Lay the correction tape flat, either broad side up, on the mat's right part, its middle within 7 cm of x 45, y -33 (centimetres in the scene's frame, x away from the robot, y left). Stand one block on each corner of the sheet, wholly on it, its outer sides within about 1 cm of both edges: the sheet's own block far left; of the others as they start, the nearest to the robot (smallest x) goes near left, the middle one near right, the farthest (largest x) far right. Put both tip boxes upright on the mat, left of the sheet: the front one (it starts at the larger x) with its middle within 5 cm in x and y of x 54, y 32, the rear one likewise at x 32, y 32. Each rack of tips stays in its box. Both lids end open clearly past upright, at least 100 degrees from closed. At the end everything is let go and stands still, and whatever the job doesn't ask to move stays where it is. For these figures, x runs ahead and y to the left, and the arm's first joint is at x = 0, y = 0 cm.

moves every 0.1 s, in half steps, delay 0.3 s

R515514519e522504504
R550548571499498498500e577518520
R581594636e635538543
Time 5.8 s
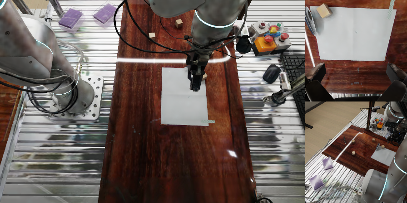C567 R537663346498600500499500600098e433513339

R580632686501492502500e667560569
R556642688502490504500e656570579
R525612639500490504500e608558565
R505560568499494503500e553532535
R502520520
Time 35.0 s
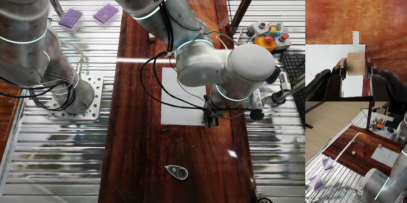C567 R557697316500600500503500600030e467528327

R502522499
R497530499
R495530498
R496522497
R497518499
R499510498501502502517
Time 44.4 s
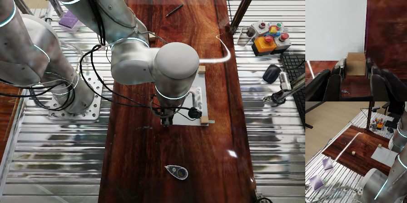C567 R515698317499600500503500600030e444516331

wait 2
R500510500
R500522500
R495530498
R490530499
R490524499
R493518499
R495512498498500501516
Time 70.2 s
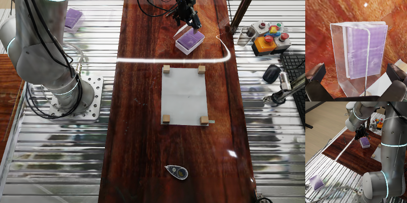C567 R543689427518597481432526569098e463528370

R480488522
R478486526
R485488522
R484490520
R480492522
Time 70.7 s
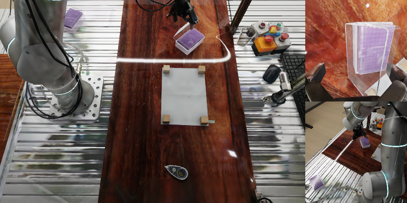C567 R539687432517597482432525569098e462527370

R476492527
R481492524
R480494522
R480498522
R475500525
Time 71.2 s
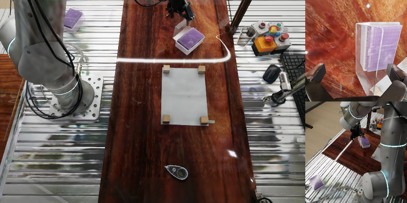C567 R534685437517597482431525568098e460526371

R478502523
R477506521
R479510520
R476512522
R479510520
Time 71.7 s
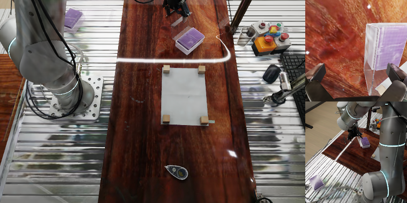C567 R530686441517597482432525569098e459527373

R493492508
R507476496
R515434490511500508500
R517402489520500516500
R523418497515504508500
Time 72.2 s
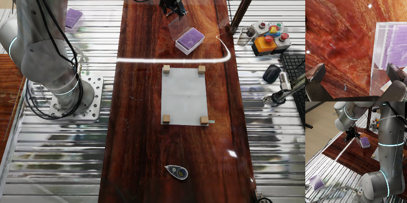C567 R527687444517597482431525568098e459527374

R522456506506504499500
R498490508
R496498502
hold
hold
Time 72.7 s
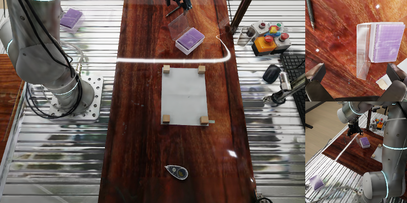C567 R529674442510599490430514570098e456523365

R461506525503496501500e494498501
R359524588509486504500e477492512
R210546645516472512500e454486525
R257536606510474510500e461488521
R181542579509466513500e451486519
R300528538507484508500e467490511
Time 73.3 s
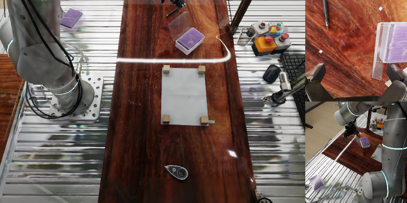C567 R515676453509599496429510570098e454522366

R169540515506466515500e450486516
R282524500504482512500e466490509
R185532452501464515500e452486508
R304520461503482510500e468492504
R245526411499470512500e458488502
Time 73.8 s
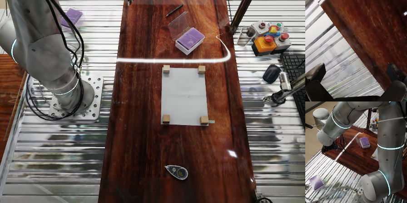C567 R452684470499600506417496556098e445519371

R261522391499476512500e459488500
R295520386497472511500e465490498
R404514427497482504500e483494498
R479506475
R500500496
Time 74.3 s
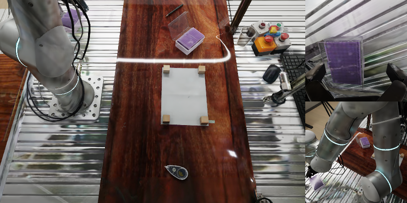C567 R395688457487599508410485541098e436517372

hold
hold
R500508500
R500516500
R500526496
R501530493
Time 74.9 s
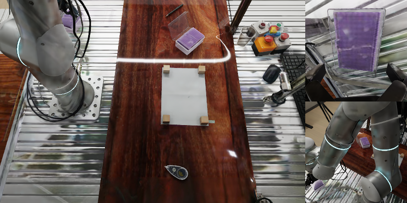C567 R388690451485599507408484536098e434517373

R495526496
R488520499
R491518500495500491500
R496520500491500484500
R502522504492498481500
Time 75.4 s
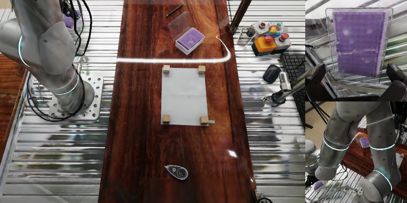C567 R386694451485599507408484537098e433518378

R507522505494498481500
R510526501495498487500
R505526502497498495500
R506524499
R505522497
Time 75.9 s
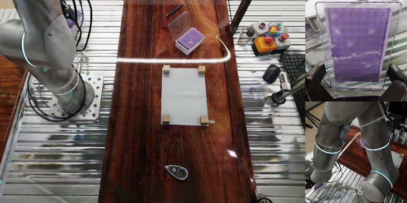C567 R387699451498600501407498537098e428520384

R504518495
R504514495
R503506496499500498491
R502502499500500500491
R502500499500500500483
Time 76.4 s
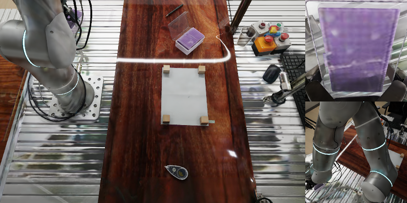C567 R387703451500600500407500537098e427522388

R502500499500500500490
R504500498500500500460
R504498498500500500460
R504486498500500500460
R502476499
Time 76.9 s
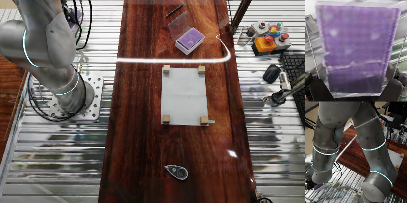C567 R387704451500600500407500537090e426522389

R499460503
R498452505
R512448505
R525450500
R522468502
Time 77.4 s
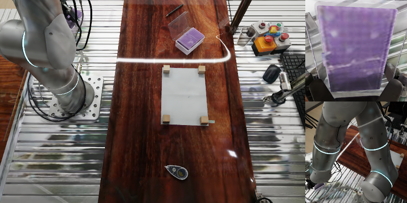C567 R388699449500600499407500538090e428520384

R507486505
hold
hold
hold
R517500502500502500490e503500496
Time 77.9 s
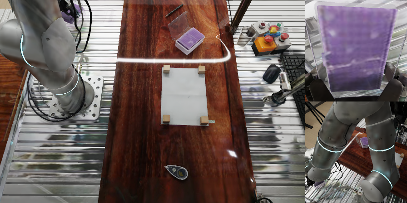C567 R392692450500600500407500537090e429517375

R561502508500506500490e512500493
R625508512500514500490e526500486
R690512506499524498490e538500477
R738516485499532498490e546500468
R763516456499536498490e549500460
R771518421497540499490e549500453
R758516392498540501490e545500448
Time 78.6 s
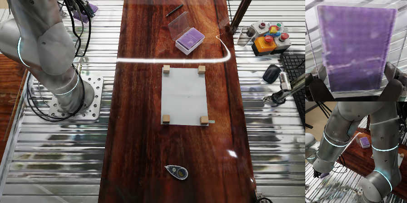C567 R416693452500600500410499543090e434517372

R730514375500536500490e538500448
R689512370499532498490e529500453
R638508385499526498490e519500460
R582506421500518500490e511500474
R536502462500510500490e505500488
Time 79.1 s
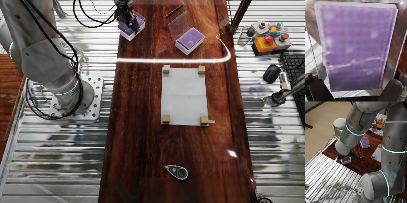C567 R473697432500600500423500563090e444517362

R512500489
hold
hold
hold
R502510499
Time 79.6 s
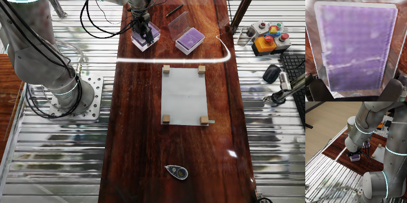C567 R487698419500600500429500571090e447517357

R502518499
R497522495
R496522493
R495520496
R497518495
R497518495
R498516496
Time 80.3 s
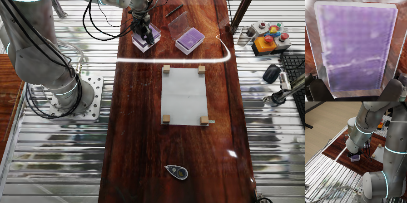C567 R488701420501600501429500571090e449518359

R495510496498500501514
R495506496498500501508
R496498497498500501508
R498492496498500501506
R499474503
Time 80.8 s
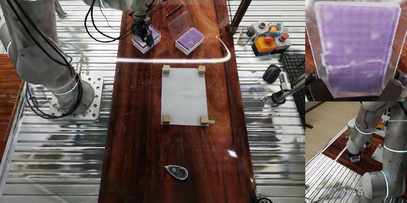C567 R487703420500600500429500571091e451519361

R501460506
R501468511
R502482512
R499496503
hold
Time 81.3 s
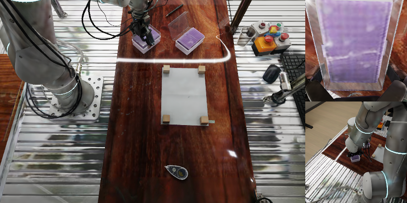C567 R487699419500600499430501571098e448518358

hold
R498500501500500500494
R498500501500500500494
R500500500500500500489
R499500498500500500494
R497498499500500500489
